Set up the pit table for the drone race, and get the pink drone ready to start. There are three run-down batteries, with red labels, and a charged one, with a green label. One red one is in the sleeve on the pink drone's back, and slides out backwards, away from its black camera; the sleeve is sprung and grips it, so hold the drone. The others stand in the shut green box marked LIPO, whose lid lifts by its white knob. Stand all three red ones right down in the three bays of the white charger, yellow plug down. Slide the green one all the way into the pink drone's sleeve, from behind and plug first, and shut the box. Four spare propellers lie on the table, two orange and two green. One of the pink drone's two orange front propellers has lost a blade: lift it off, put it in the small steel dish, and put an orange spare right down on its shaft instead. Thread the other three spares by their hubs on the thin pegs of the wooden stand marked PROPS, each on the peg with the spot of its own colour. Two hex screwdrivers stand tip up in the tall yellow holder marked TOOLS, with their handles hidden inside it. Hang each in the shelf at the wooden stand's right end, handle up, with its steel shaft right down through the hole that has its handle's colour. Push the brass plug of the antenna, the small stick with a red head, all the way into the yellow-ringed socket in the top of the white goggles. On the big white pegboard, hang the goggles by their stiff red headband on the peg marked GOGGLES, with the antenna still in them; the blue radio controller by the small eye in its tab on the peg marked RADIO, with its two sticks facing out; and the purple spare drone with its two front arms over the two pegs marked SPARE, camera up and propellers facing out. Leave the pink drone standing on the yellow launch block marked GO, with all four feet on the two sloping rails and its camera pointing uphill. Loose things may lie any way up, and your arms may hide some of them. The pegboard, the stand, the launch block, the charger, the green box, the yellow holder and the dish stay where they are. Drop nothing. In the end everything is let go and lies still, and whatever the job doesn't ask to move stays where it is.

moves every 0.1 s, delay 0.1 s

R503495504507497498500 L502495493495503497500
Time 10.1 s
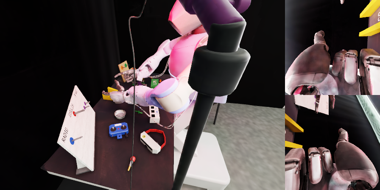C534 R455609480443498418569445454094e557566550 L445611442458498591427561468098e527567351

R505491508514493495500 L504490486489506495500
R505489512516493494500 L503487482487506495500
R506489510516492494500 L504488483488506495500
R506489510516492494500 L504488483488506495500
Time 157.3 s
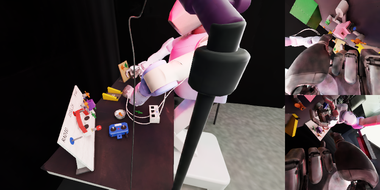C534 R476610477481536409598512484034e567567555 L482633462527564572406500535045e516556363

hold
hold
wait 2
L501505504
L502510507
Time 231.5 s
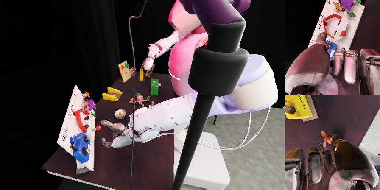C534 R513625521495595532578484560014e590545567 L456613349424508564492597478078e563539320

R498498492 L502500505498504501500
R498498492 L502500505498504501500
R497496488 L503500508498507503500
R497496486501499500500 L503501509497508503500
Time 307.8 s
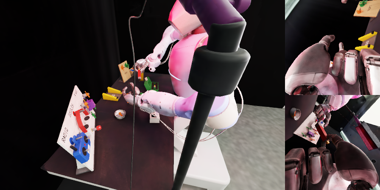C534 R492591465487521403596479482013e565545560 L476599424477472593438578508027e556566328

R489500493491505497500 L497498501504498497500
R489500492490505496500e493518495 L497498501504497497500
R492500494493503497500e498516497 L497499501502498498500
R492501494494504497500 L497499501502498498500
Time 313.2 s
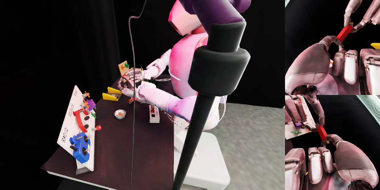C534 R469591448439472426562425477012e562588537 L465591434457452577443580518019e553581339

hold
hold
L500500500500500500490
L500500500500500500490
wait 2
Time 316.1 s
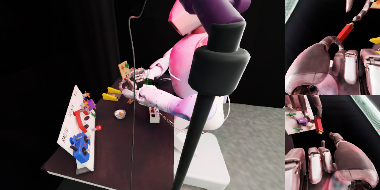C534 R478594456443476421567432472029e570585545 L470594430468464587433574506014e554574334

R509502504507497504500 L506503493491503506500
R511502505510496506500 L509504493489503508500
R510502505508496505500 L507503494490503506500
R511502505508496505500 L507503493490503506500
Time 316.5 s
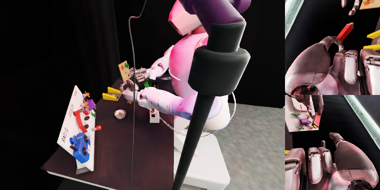C534 R482594458448482417573440468029e572581549 L473595428474473593427568499014e555570331

R512502505509496506500 L509505492489504507500
R510502504508496505500e508495507 L507504493491503506500
R510502505508496505500e509494507 L507503493490503506500
R512503506509496506500 L508504492488503508500
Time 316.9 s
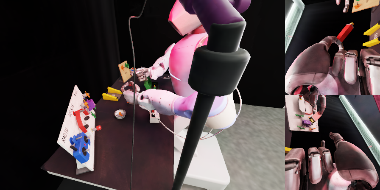C534 R486595460454489412579451465029e574577553 L476596425481486597420560493014e556565328

R509502504508497505500 L506504494491502506500
R509502504508497505500 L507504494492503505500
R512502505509496506500 L508504493490504507500
R509502504507496504500 L506503494491503506500
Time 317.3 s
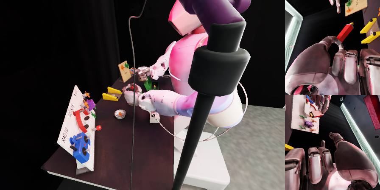C534 R491596462460497409586464463029e577573557 L479598422486500599414549488014e557560325

R509502504507496504500 L507503494492502505500
R512502505509496506500 L509505493490503506500
R512503506510496506500 L508505492490503507500
R512503505510496505500 L508504492490503506500
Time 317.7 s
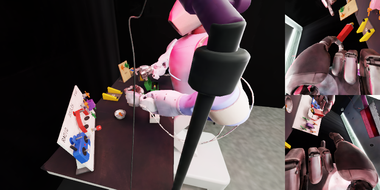C534 R495597464464505407590475464030e579569559 L482600420490512599410541486014e558556324

R512503505510496505500 L509504493490503506500
R511503506509496505500 L508505493491503506500
R511503506509496505500 L509505493492503505500
R512504506510495506500 L509505493492503505500
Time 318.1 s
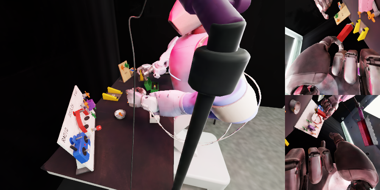C534 R500598467469516406593488467030e582565562 L486602417493524597406530485014e560552322

R512504506510495506500e512493505 L509506493491503506500
R507502503506498503500e509498502 L506504495495501503500
R508504504506498502500 L506504495496501502500
R511505505508496504500 L509505494494503504500
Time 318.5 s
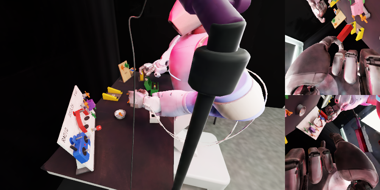C534 R504600469472525407596498470030e585562563 L489604414494533594404523486014e562548321

R511506506509496504500 L510505493493503505500
R507503504506497502500 L506503496495502503500
R507504504506497502500 L506504496496501502500
R510506505508497503500 L509506495495502503500
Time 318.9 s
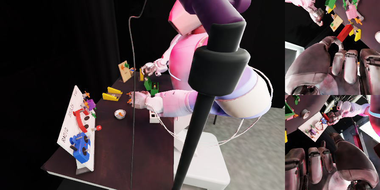C534 R508601471475534409597506476030e588559565 L493606412495540591402517487014e563546320

R511507506509497503500 L510506494495503503500
R510507505508496502500 L509505495495502503500
R509508505507496501500 L509506495496502502500
R509509505507497501500 L510506494496502502500
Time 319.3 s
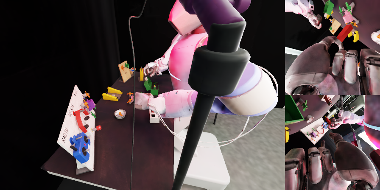C534 R513605473478545413598513482030e591556566 L497609410496547588401511490014e564543320

R509509506508497501500 L510506494496502503500
R509509506508497501500 L510506494496502502500
R508508505507497501500 L509506495496502502500
R508509505506498500500 L509506495497502502500
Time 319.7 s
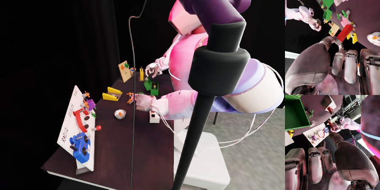C534 R516608476481553417598516488030e593554566 L501611407497552585401508492014e565541320

R507511505505498499500 L510506495497502501500
R507512505505498498500 L510506495497502501500
R507512505506498498500 L510506495498502501500
R507512505506498498500 L511506494498502502500
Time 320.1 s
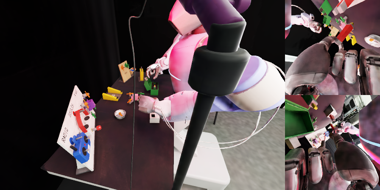C534 R519613478484559421598516492030e595553567 L505614405499555584400506494014e566539319

R507511505506498499500 L510507494497502502500
R505508504504499499500 L507505496
R504508503503499498500 L506504497498501501500
R505510503504499498500 L507505496498502501500
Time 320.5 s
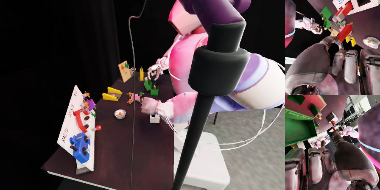C534 R521617480487565425599514495030e596552567 L509616403499558581400503497014e566538319

R505509503504499498500 L508505496
R505508503504499498500 L507504497498501501500
R504507503503499499500 L506503497
R503507503502499499500 L505503497499501500500
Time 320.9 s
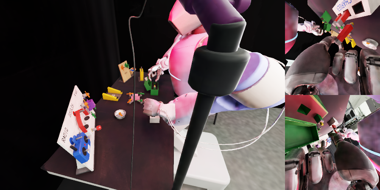C534 R523620481489569428599513497030e596552567 L511618402500560580400502498014e567537319

R503507502503499499500 L505503498499501500500
R503506502503499499500 L505503498499501501500
R503505502 L504503498
R503504502502499499500 L503502498499501500500
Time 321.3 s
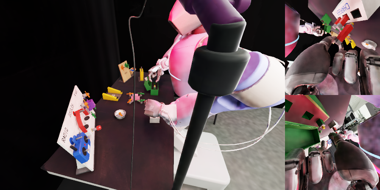C534 R524622482490571430599512498030e596551567 L513619401500561579400501499014e567536319

R502504501 L503502498
R502504501502500499500 L503502498499501500500
R502504501 L503502499
R502504501501499499500 L503502499499500501500
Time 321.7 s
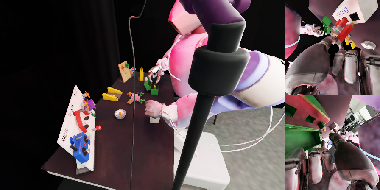C534 R524623482491573432599511499030e596551567 L514620400501562578400501500014e567536319

R502503501 L503501499
R502503501501499499500 L503501499
R502503502502500499500 L503502499499501500500
R502504502 L503502499
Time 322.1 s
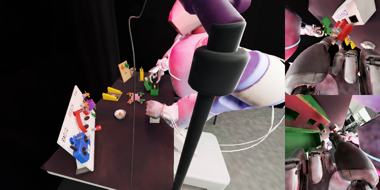C534 R525624483492574433599511500030e596551567 L515621400501563578400500501014e567536319

R502504501502499499500 L503502498
R502504501 L503502498499501500500
R502503501 L503501499
R502502501
